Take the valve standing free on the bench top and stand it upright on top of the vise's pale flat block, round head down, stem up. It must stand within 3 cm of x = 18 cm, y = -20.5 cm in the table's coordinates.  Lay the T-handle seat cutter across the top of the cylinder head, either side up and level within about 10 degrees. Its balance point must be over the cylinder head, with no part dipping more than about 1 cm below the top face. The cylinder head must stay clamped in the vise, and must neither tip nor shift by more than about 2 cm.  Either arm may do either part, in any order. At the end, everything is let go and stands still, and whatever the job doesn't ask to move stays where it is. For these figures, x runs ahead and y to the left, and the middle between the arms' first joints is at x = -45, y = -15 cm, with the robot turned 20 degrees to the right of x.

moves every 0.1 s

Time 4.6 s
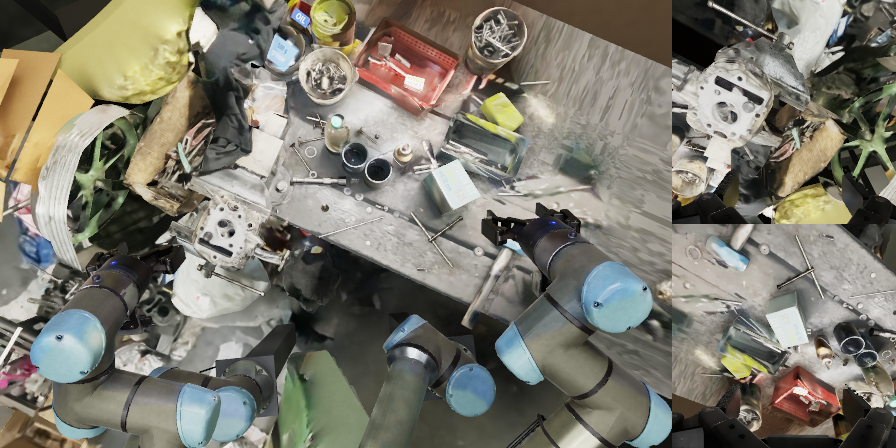C584 R581704278496588547401502487088 L412705260492588547401497489088

L505503505499501500500
L518513520496505500500
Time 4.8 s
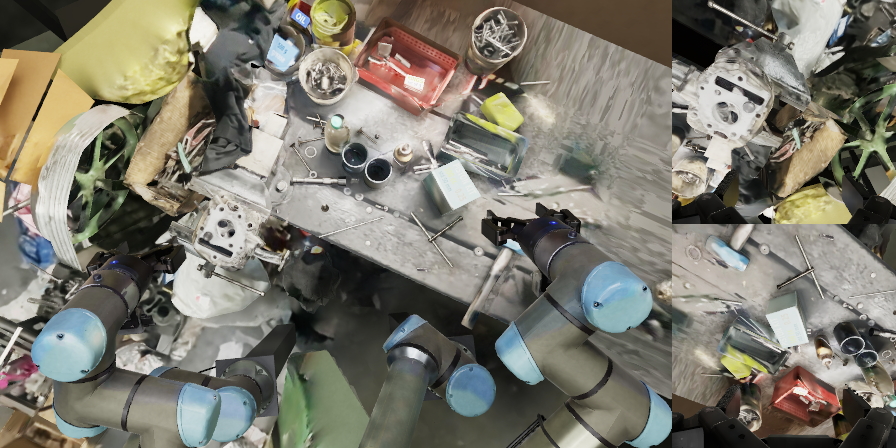C584 R581704278496588547401502487088 L413706262493588546401497490088

L538528539493510500500
L559544556489515501500
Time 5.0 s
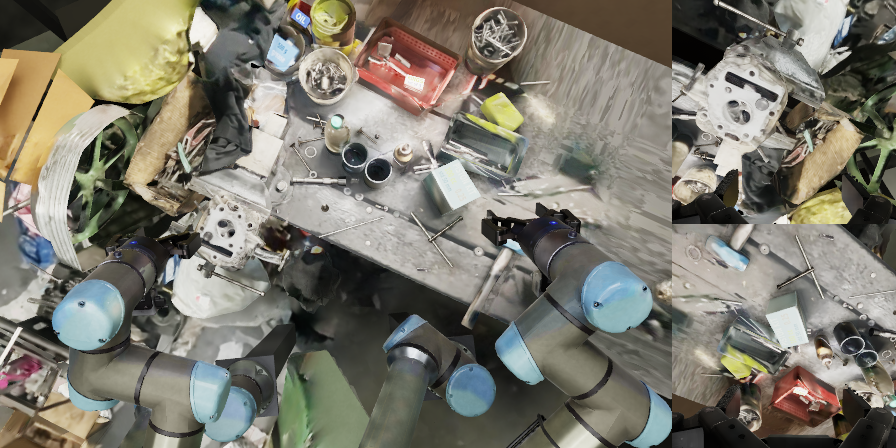C584 R581704278496588547401502487088 L418710267495590543400497495088

L577560563486518502500
L592576562484521502500
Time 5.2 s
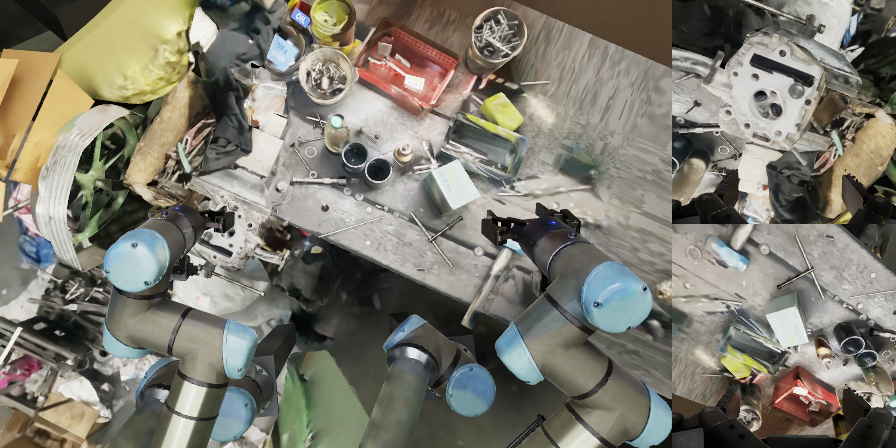C584 R581704278496588547401502487088 L435724281499594534401496510088

L602589554483522502500
L606599541483523503500
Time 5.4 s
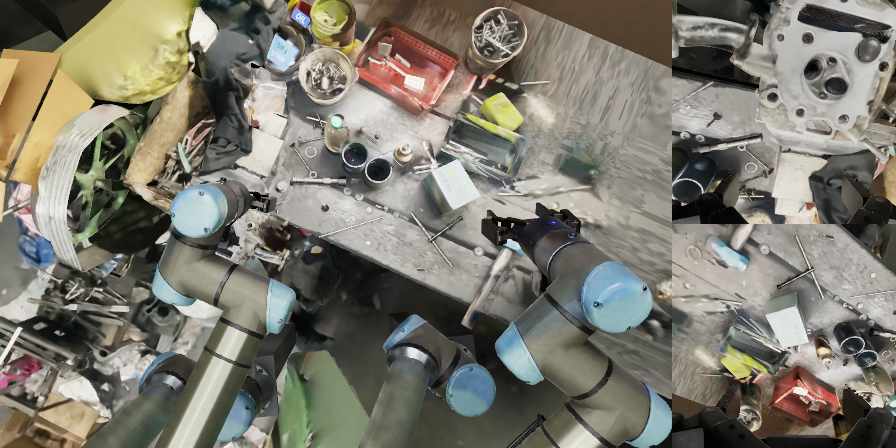C584 R581704278496588547401502487088 L454741291502597523403496524088

L603602526483522504500
L594600512485520504500
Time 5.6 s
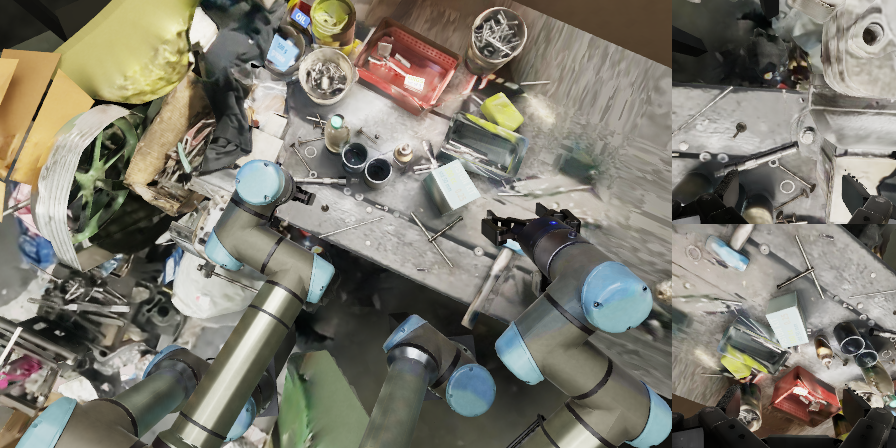C584 R581704278496588547401502487088 L473760295502599512408497538088

L579589502487516503500
L559571495490512502500
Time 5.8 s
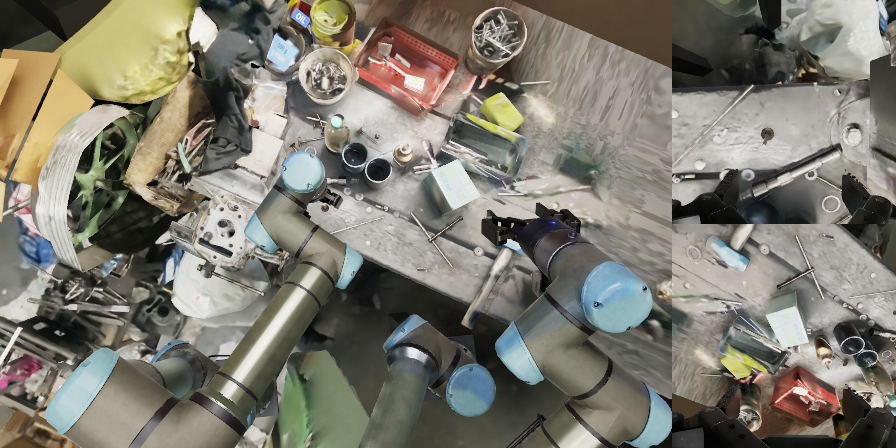C584 R581704278496588547401502487088 L484773296501600505411499545088

L536545495494508502500
L516520497498504501500
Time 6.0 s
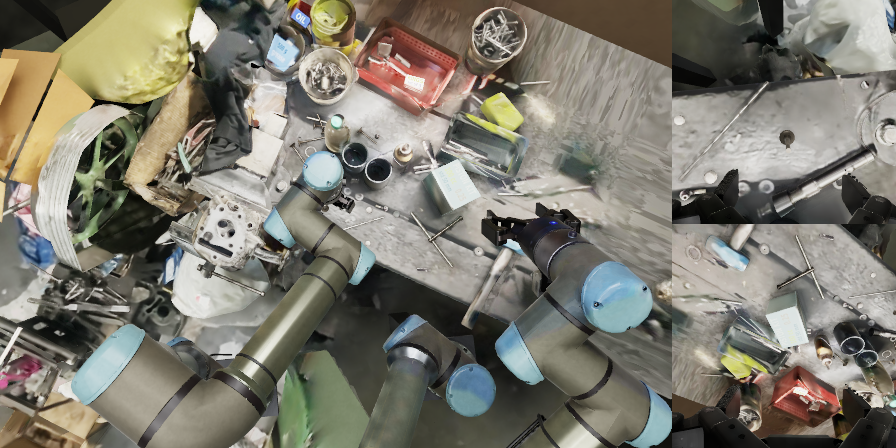C584 R581704278496588547401502487088 L492783295500600500414500551088

L505505500
hold
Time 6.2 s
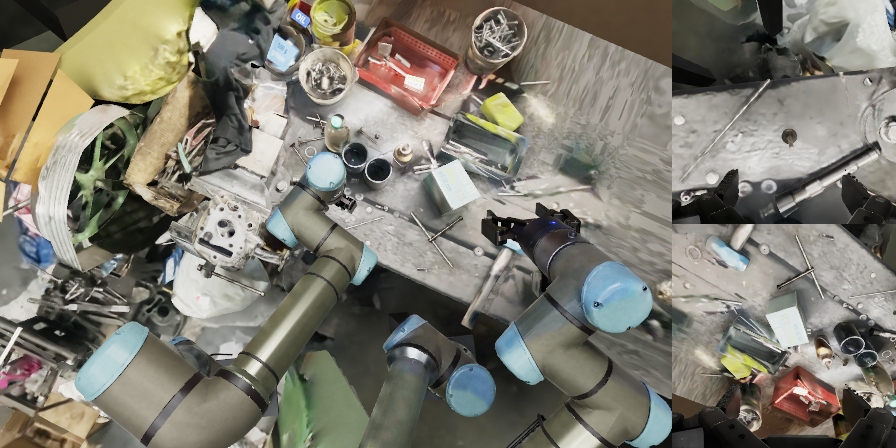C584 R581704278496588547401502487088 L493784295500600500414500551088

hold
hold
